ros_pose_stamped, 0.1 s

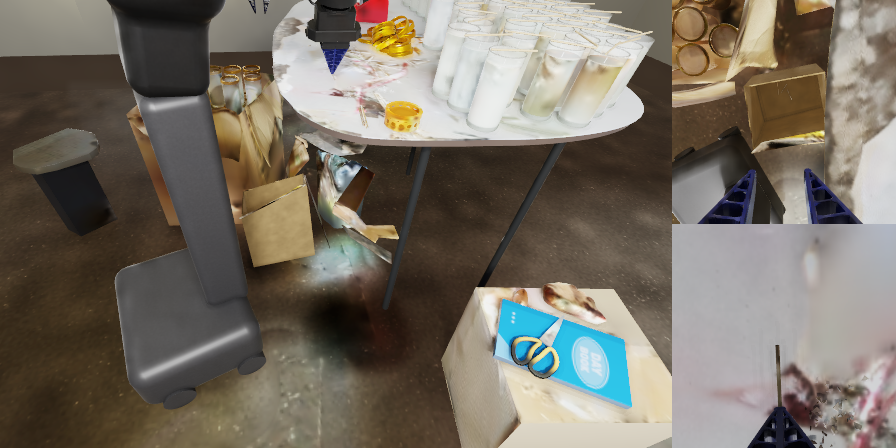R 315 -72 55, 9 27 -96, 96 -30 0, 1. L 310 415 77, 6 12 -99, 90 -43 0, 30. Camera -124 -853 387, 38 62 -69, 87 -48 5
right_pose: {position: {x: 0.3148, y: -0.0721, z: 0.0554}, orientation: {x: -0.797, y: -0.587, z: -0.116, w: 0.083}}
right_gripper: {position: 0.0011}
left_pose: {position: {x: 0.3102, y: 0.4154, z: 0.0771}, orientation: {x: -0.842, y: -0.535, z: -0.059, w: 0.037}}
left_gripper: {position: 0.0301}

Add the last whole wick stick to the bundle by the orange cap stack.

right_pose: {position: {x: 0.3103, y: -0.1389, z: 0.0516}, orientation: {x: -0.819, y: -0.555, z: -0.119, w: 0.079}}
right_gripper: {position: 0.0000}
left_pose: {position: {x: 0.3103, y: 0.4154, z: 0.0772}, orientation: {x: -0.842, y: -0.536, z: -0.059, w: 0.038}}
left_gripper: {position: 0.0297}
